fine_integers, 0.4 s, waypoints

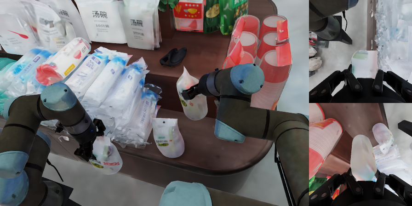R 516 -93 354, 42 56 -71, -80 60 0, 76. L 214 188 288, 0 1 -100, 100 0 0, 71. Camera -16 -232 980, 54 32 -78, 33 -93 -16
51587,-9262,35359,-10683,21555,4431,7567,21434,18757,28774,-22186,-22200,-64,7082

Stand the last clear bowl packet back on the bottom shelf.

53223,-7847,21240,-14984,19406,6187,3525,21434,18755,28775,-22188,-22203,-63,3486
